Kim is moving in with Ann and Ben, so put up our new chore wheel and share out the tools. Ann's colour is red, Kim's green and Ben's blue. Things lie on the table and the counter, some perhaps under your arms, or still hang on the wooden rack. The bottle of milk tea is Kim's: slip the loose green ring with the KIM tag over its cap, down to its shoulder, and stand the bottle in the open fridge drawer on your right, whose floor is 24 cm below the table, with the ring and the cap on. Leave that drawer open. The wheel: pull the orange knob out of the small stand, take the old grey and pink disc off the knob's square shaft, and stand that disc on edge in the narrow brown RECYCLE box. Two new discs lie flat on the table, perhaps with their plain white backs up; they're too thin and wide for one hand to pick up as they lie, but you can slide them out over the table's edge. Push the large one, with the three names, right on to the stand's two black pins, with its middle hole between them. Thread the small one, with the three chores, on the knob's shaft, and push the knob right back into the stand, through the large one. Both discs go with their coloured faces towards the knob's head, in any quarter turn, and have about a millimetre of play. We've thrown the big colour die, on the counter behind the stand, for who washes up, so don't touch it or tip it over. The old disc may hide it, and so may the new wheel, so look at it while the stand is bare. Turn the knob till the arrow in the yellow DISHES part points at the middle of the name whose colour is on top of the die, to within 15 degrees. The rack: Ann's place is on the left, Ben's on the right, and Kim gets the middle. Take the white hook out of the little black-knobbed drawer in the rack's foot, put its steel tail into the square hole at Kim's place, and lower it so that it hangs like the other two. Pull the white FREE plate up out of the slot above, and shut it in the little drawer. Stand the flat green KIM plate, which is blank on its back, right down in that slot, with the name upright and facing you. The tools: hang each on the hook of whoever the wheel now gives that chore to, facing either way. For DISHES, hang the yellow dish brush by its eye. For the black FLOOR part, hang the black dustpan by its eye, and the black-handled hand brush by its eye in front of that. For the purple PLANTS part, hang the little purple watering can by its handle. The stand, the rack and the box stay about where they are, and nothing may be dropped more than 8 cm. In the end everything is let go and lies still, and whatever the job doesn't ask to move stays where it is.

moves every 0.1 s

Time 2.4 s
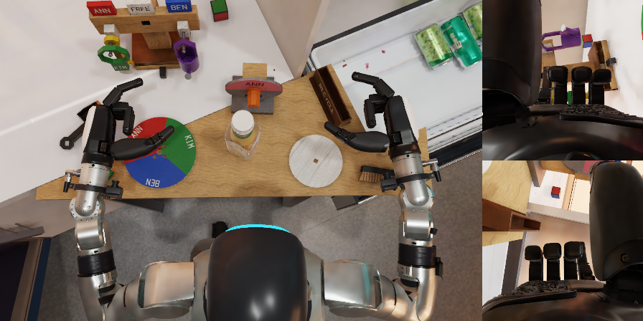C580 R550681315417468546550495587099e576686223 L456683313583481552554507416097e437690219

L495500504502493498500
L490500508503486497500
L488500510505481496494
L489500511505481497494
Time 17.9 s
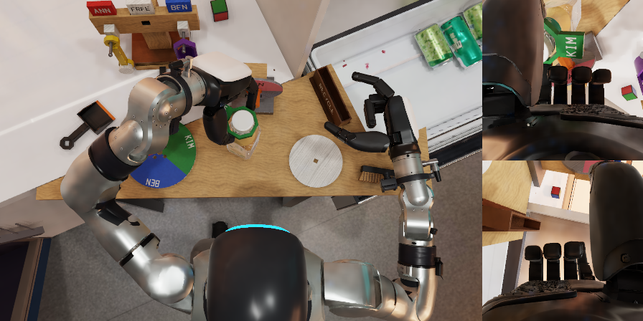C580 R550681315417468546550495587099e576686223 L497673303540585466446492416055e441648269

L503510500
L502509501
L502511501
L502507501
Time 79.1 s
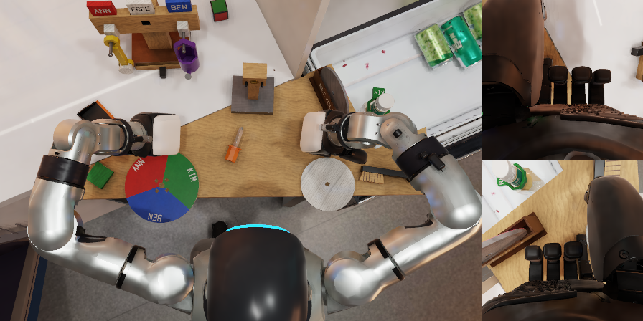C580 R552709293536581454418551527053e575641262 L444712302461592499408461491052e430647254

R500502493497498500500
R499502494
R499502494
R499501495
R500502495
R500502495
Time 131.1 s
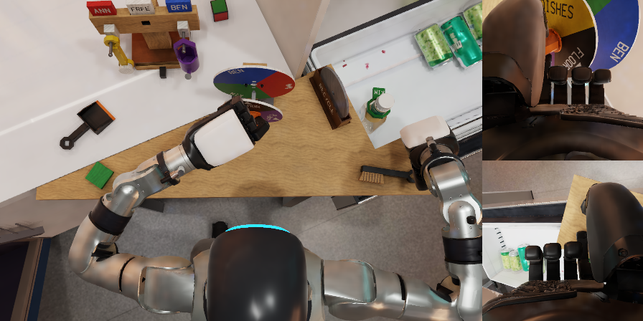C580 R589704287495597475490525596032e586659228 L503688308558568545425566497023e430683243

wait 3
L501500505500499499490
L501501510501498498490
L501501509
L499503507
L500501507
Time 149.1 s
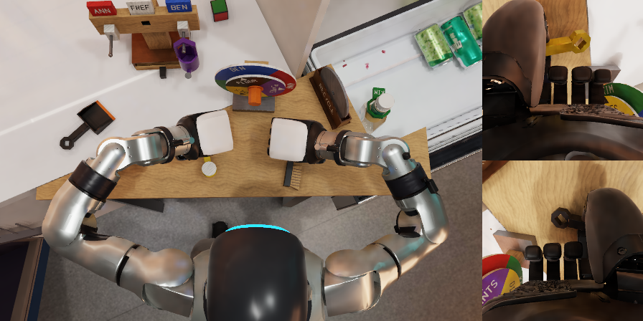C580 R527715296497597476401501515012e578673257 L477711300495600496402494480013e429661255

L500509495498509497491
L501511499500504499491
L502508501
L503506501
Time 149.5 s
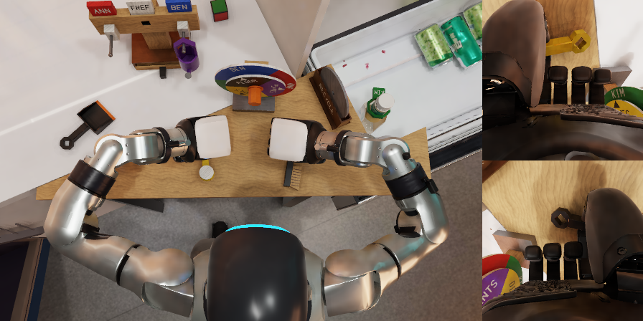C580 R527715296497597476401501515012e578673257 L477714299495600495401494485013e429662255

L503507501
L502508501
L503508502
L503506502
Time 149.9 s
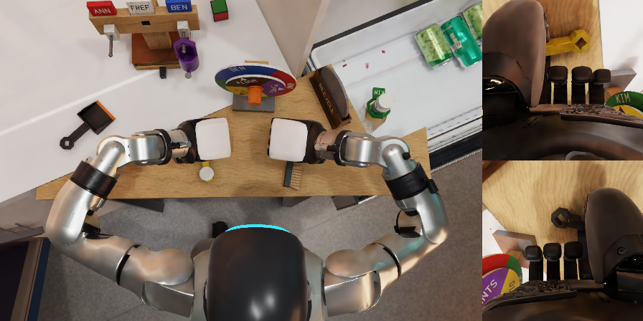C580 R527715296497597476401500515012e578673257 L477717299495600495401494485013e429663255

L503503502
L503500502
L503500501
L503501501e501507500
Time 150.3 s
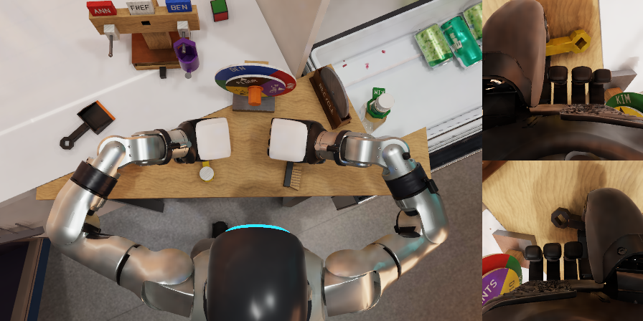C580 R527715296497597476401500515012e578673257 L477717299495600495401494485013e429663255

L503500501e501507500
L502500502
L502500501
L502500501
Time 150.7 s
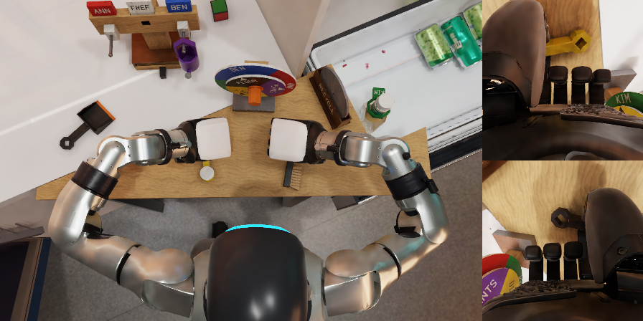C580 R527715296497597476401500515012e578673257 L477717299495600495401495486013e429665255

L502500501
L502500501
hold
hold
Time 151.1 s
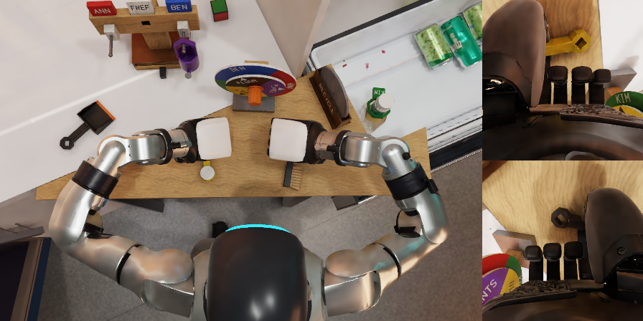C580 R527715296497597476401500515012e578673257 L477717299496600496401495486013e429665256

hold
R500500501500500500514 L501500500500500499514
R500500501500500500510 L501500500500500499509
R501500501500500500506 L501500500500500500505
hold
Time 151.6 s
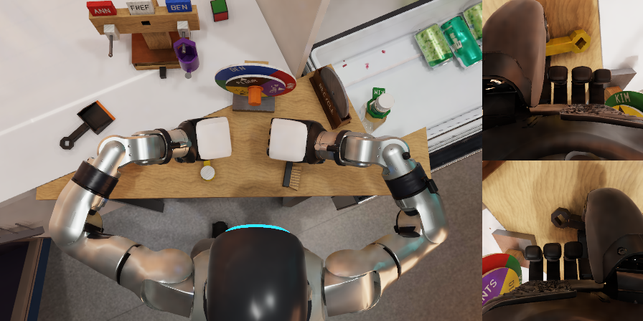C580 R527715296496597476401500515013e578673257 L477717299496600496401495486013e429665255

hold
hold
R501497501500500499506 L500497499500500500506
R501495500500500499506 L500494499500500500506
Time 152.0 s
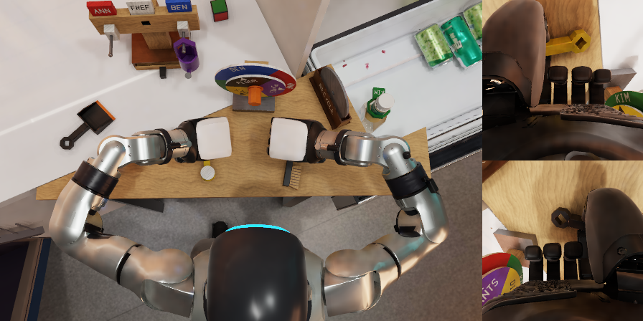C580 R527714296497597476401500515014e578673257 L477717299496600496401495486014e429665255

R500496499499500500519 L501494499500500500519
R500499498499500500518 L501494499500500499519
R500500499499500500511 L501496499500501499512
L502498499500501499506
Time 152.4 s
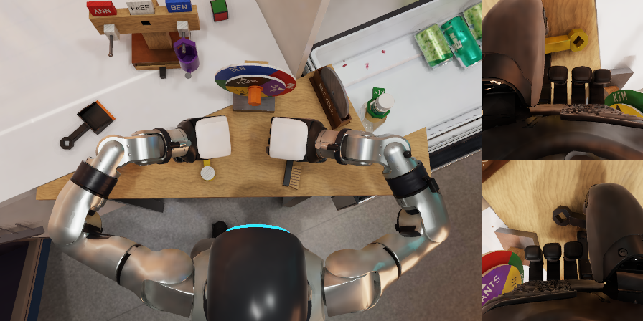C580 R527713296497597476401500514030e578672257 L477716299496600496401495485028e429664255

L501498499
L502498499
L502498499
hold
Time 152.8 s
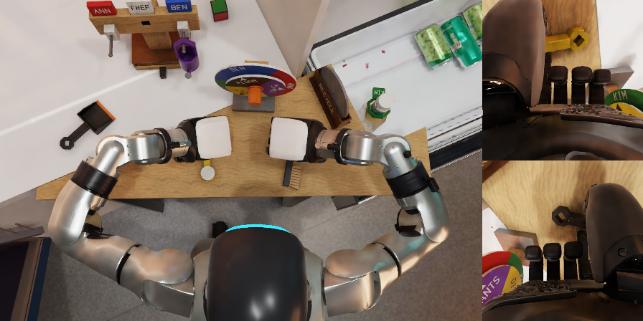C580 R527713296497597475401501515030e578672257 L477716299496600496401496485029e429664255

hold
hold
hold
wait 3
R500486501 L499487500
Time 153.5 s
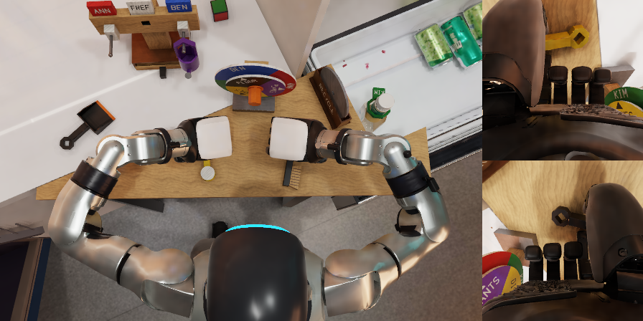C580 R527713296497597476401501515030e578671257 L478715299496600496401496486029e429664255

R500473502 L499474500
R508470500501505504500 L490472509504498500500
R516475498501510507500 L481479517507497499500
R514484499501509506500 L482489516507497499500
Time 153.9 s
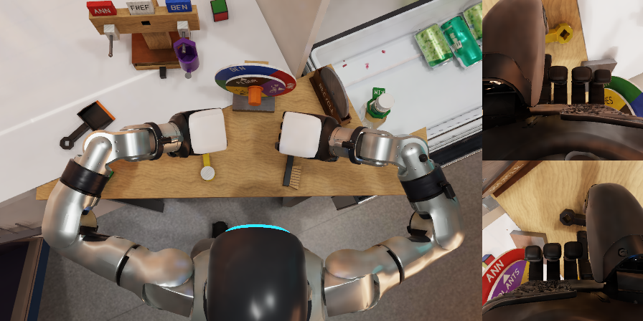C580 R532705296494597476402499521030e581666254 L475707302497600501401497485029e429660255

R511487501503508508500 L479496521510498499500
R514492500503509509500 L473503525513498500500
R522494501504512509500 L466505530515498501500
R524491504506513510500 L465505533518499501496
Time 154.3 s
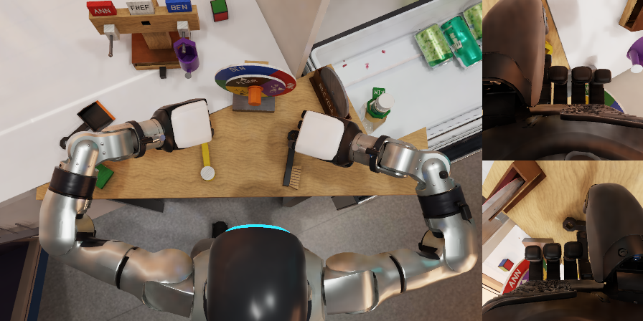C580 R537704294481596478406489533030e584665245 L467708309499599514401501484029e427661252

R526490504507514510500 L465506534519499501500
R523489505507512508500 L470505528517499502500
R527487506507513509500 L473503532519499502500
R531488503507515511500 L475503536522499502500
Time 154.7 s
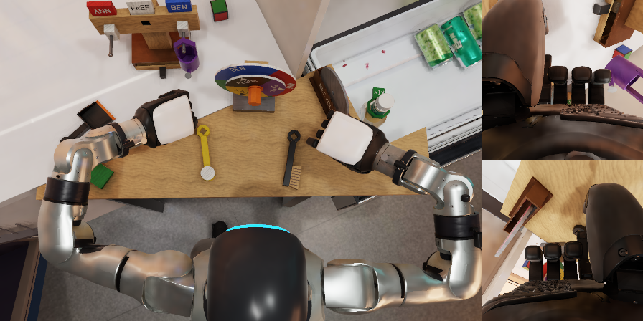C580 R546702294467593486415476546030e585667235 L458711318499595532401504485029e427664249

R537490501506518512500 L477504538523499503500
R539490501506520512500 L481503538522499504500
R536490500506518511500 L488501532518500504500
R532493499504516509500 L491502524513500504500
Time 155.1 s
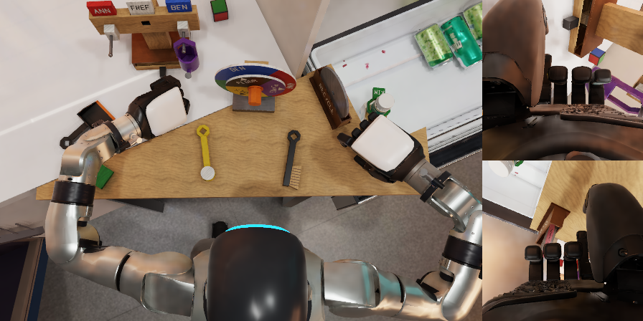C580 R557700294452588501431462562030e584672226 L454712329497585552401506486029e427669248

R526494499503512507500 L493504515508500503500
R517497499502507504500 L495504509505500502500
R514498498501506504500 L496503508504500502500
R513500497501506504500 L497502507504500502500
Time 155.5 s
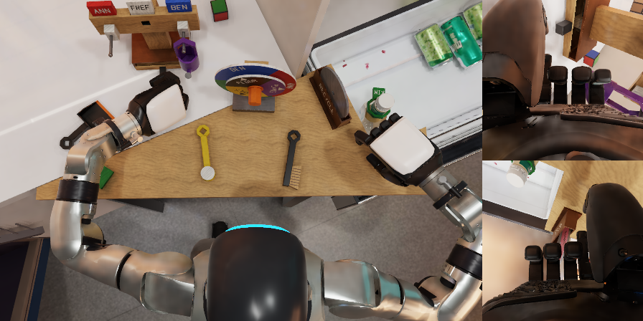C580 R563698294447585508440456567030e583674224 L454713332497582557401506486029e428671249

R513500497500507504500 L498503507504500502500
R511500497501506504500 L498501507504500502500
R510500497500505503500 L498502506503500502500
R510499497500505504500 L498502505503500502500
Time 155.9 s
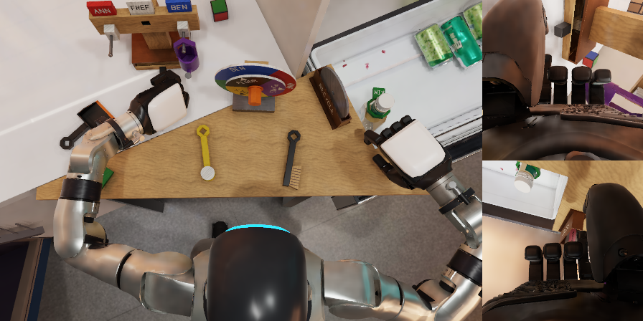C580 R567698294444582513447453570030e582675222 L454714334496581559401505486029e428672250

R510501497500505503500 L499500506504501502500
R507500497500504503500 L498499506504501502500e500495503
R504500498 L498501504e499494502
R502501497 L498501501
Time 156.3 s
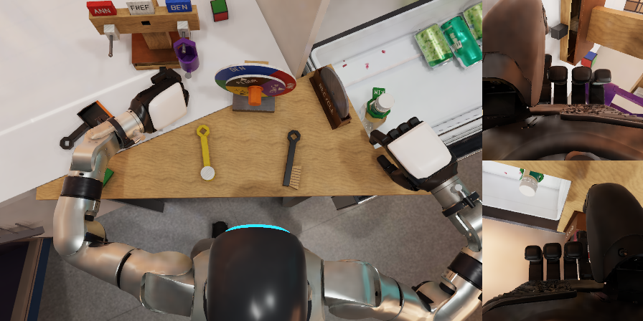C580 R569698293443580515451451572030e582675222 L453714336495579561401504487029e428672251

R501501497
R501500497 L498497501
R500500498 L498497501
L499498501
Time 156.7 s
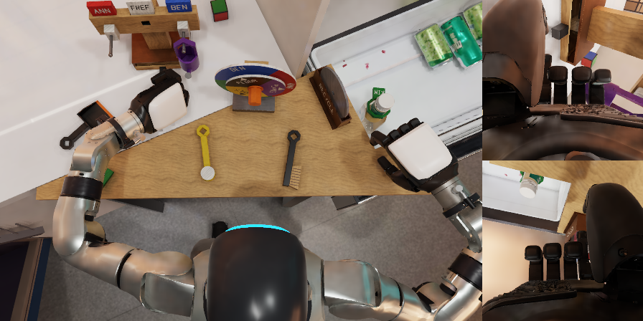C580 R569698293442580515451452572030e582675221 L453714336495579562401504487029e428671250

hold
hold
hold
hold
L498500507
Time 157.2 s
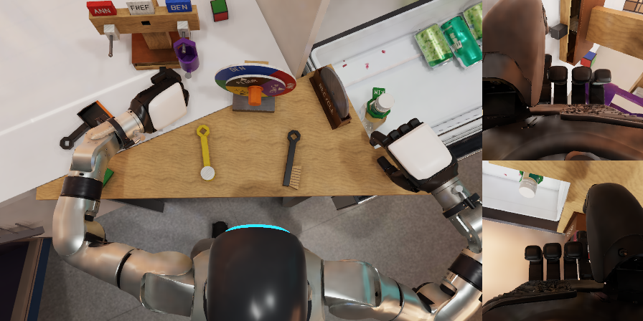C580 R569698293442580515451452572030e582675221 L453713336495578562401504487029e429671251

L497500514500499499500
L495503518
L495508514
L496509509
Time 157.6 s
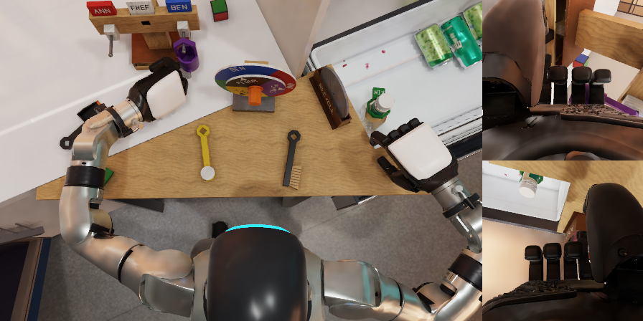C580 R569698293442580515451452572030e582675221 L453712342496577563401506486029e431672256

L496508507e504494510
L498506506e504492510
L499507506
L499506506
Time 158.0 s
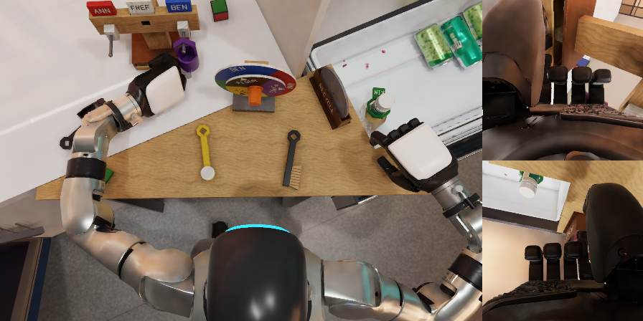C580 R569698293442580515451452572030e582675221 L452713345495578562401505486029e432670259

L500504505
L500506503499500501484
L500508501499500501484
L502506500500501501493
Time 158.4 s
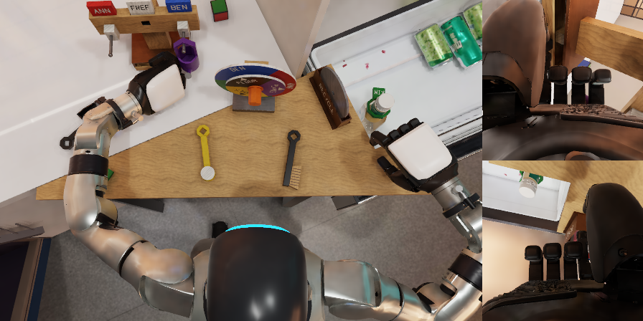C580 R569698293442580515451452572030e582675221 L452715346496578562401505486015e433671260

L500503501e500496502
L500503500e500496502
L500504499
L500502499
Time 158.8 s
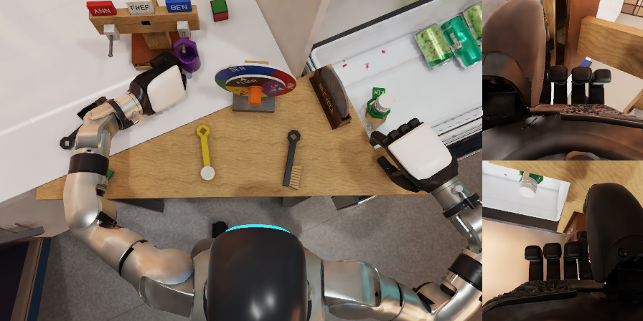C580 R569698293442580515451452572030e582675221 L452715346495578563401504487015e433670261

L499501500
hold
hold
L500501500500500500486
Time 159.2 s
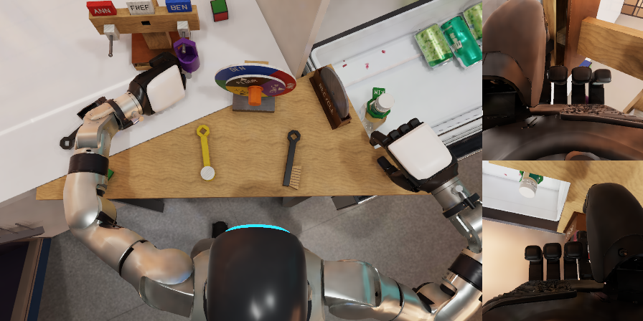C580 R569698293442580515451452572031e582675221 L452715346495578562401505487014e433670261

L500501500500500500486
L500500500500500500490
L500500500499500500490
L500500500499500500490
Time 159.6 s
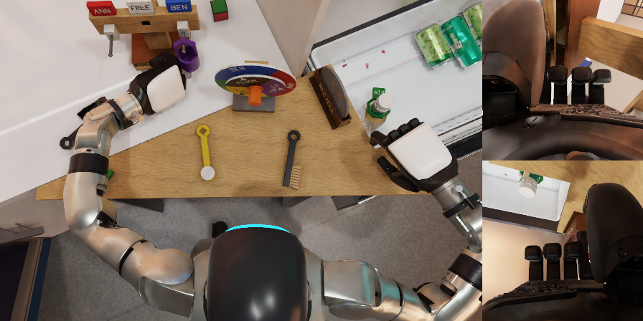C580 R569698293442580515451452572031e582675221 L452715346495578562401505487014e433670261

hold
hold
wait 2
L500500493
L500500486
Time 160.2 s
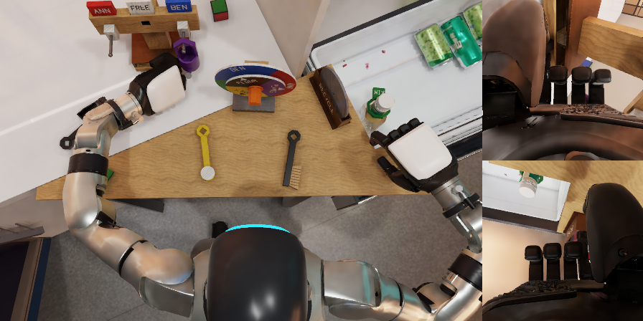C580 R569698293442580515451452572031e582675221 L452715345496578562401505487014e433669260

L501500476
L501500473
L501499479
L501499483
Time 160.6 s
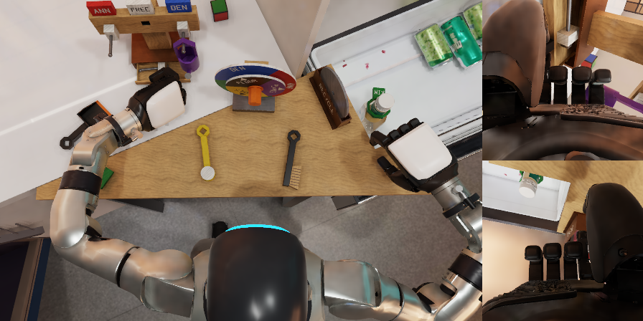C580 R569698293442580515451452572031e582675221 L452715337496578562401505487014e428668252

L501500484
L501500485
L501500487
L500500490
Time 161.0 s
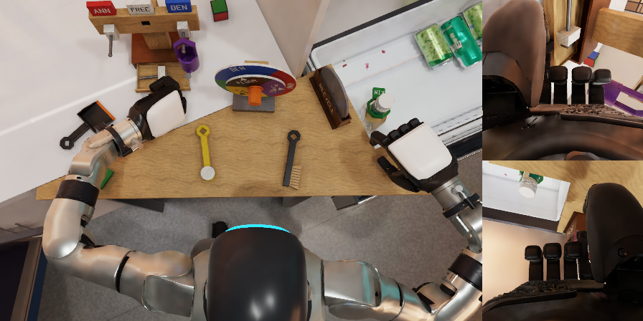C580 R569698293442580515451452572031e582675221 L452715332496578562401505487014e426666248

L500500491
L500500491
L500500491
L500500491
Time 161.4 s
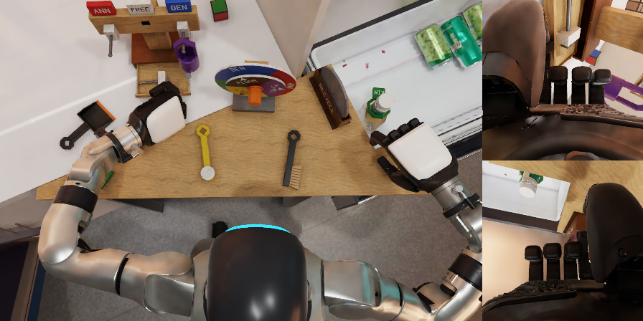C580 R569698293442580515451452572031e582675221 L453715329496578562401505487014e426664246

L500500493
L500500496
hold
hold
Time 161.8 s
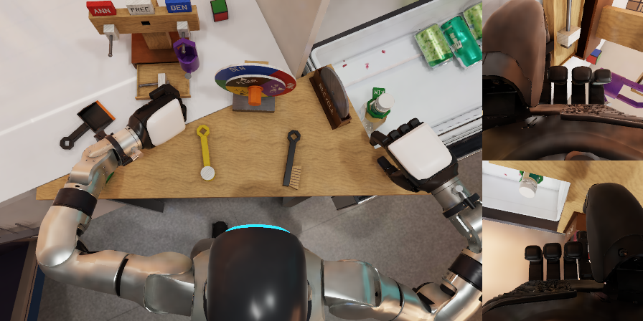C580 R569698293442580515451452572031e582675221 L453715328496578562401505487014e425664245

hold
L500500499500499500524
L500500499500499500524
L500500500500500500515
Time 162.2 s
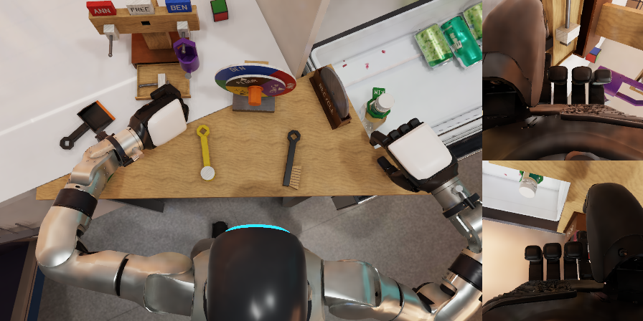C580 R569698293442580515451452572031e582675221 L454715328497578562401506487025e425664245

L497502500500499501506
L497502500
L498502500
L497502500
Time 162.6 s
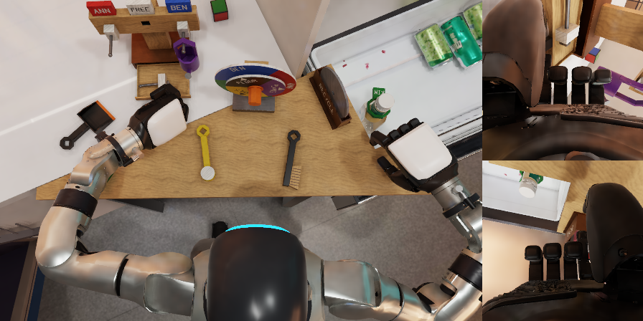C580 R569698293442580515451452572031e582675221 L453715328496578562401506487026e425663245

L498502500
L499502499
L499502499
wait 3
L499490496
L499480493
L499472503501505500500
L503466519504511497500
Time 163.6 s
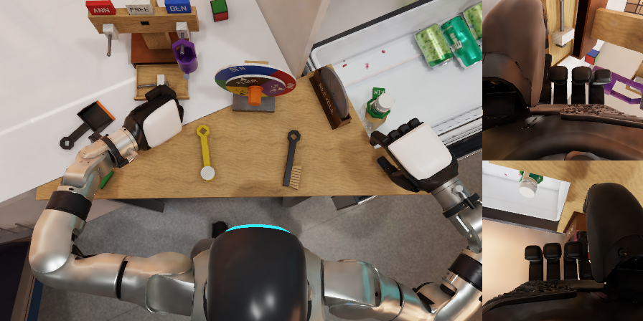C580 R569698293442580515451452572031e582675221 L451710327495578562401502488027e425660245

L502469527502515500500
L499475526499516504500
L498483517497516509500
L497491509496515511500
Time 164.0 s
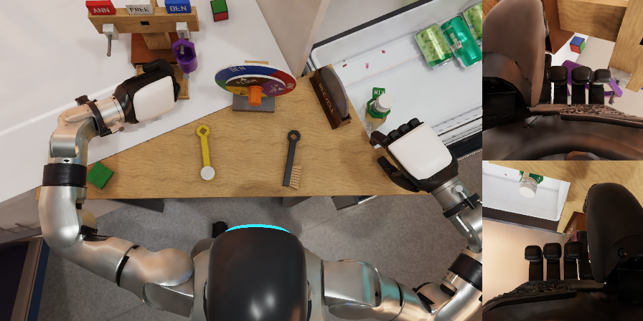C580 R569698293442580515451452572031e582675221 L451700337501577564400496506027e429661255

L498497502497510508500
L502499499498505503500
L504498498
L508494500501503498500
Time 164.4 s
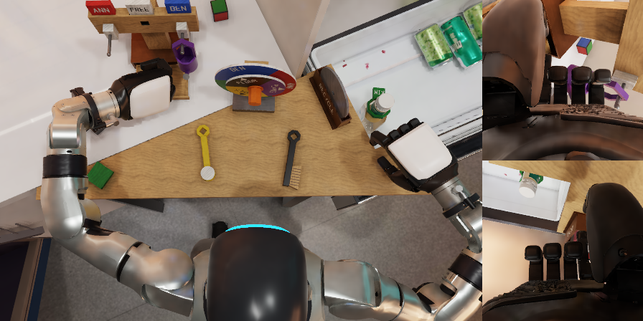C580 R569698293442580515451452572031e582675221 L449701337498579561401490510027e430660258

L508494500502503498500
L508494500502503498500
L507494501502503498500
L505495501
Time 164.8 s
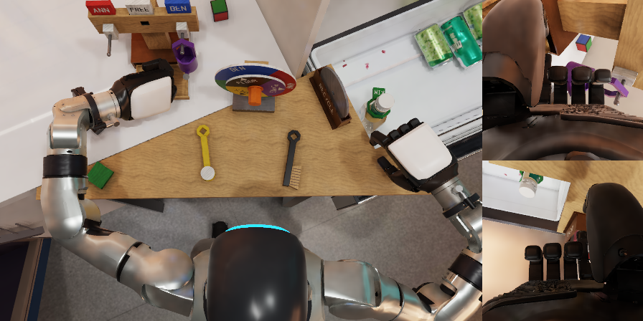C580 R569698293442580515451452572031e582675221 L450700337500579562401491512027e430660258

L504496501
L502498501
L502499501
hold
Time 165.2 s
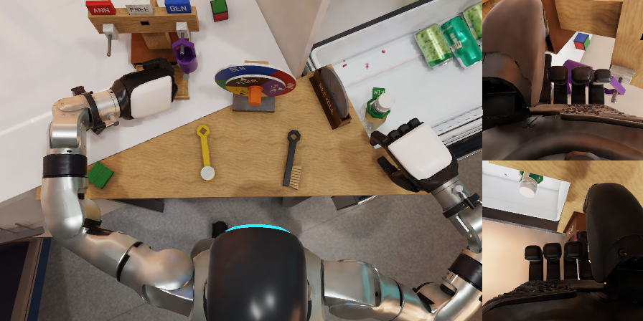C580 R569698293442580515451452572031e582675221 L451700338501578562401491513027e431660259

hold
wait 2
L503506505500502499507
L506513509501504499507
L503519511501503500509
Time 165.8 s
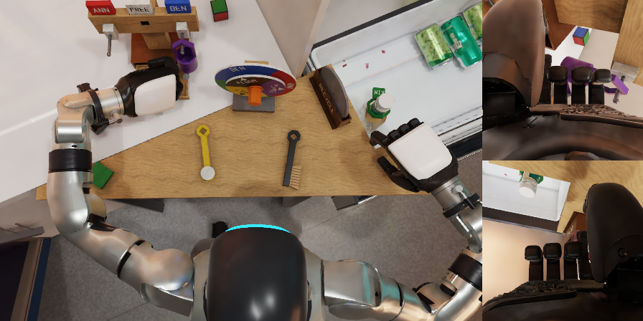C580 R569698293442580515451452572031e582675221 L454702340506578563401494516031e432661261

L497520509501502501508
L497514506500501501506
L496512504
L496512502
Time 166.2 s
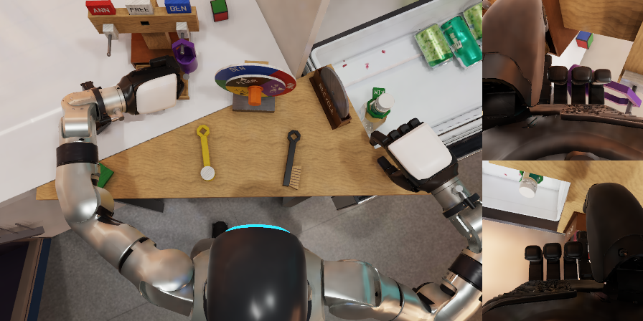C580 R569698293442580515451452572031e582675221 L454706342507577563402495517034e435663264

L497513502
L497509501
L496510500e503496504
L497510500e503496504
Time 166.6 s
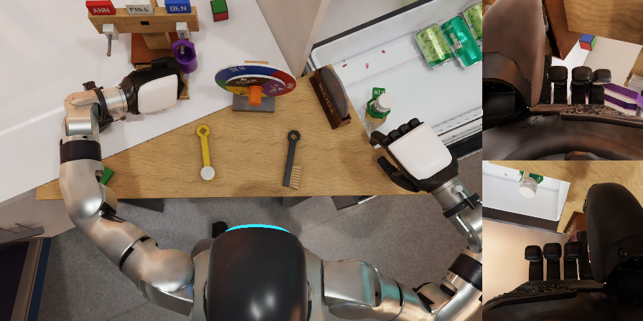C580 R569698293442580515451452572031e582675221 L454708343507577563402494518034e436664266

L497512500
L496512500
L497507500
L498506499
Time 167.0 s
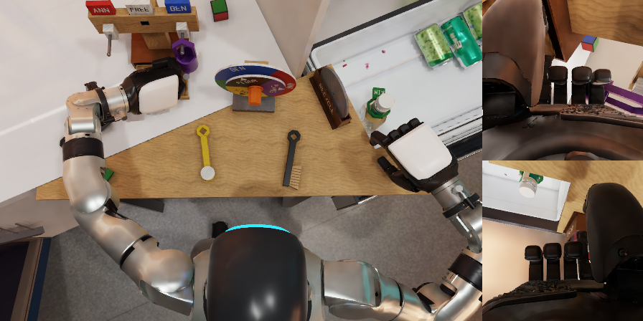C580 R569698293442580515451452572031e582675221 L453710344506577564402494518034e437664267

L498505498
L498505498
L498505498
L498505498
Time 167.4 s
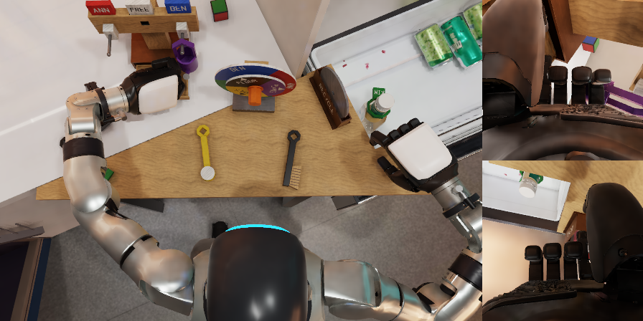C580 R569698293442580515451452572031e582675221 L453711344506577563402494518034e437664267

L499503498
L499502498
hold
hold
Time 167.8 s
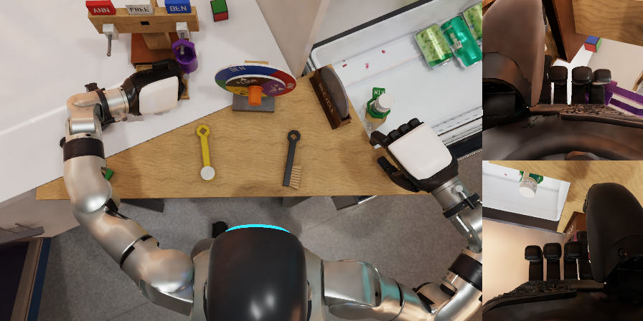C580 R569698293442580515451452572031e582675221 L453712343506577563402494518034e437664267

hold
hold
hold
hold
hold
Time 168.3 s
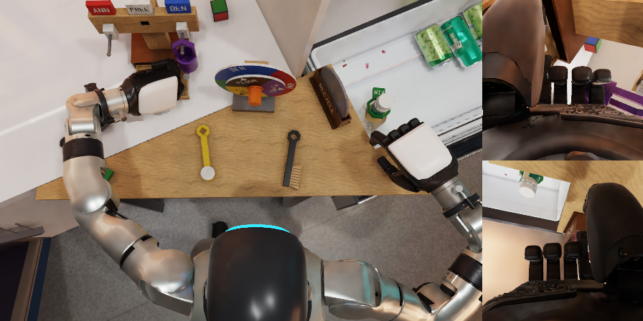C580 R569698293442580515451452572031e582675221 L453712343506577563402493517034e437664267

L500500500500500500462
L500500500500500500461
L500500500500500500487
L500500500500500500489
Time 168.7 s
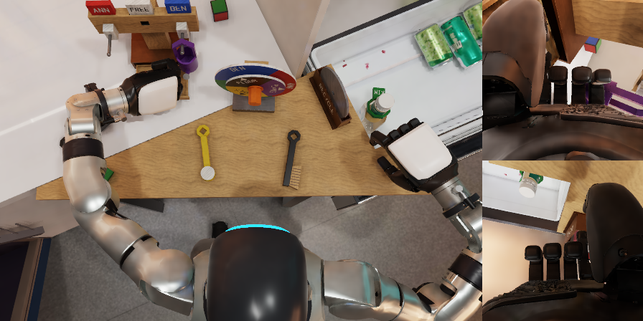C580 R569698293442580515451452572031e582675221 L453712343506577563402493517015e437664267

L500500500500500500489
L500500500500500500489
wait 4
L498492499
L496483497
L495476494500499498490
L497473493500498495490
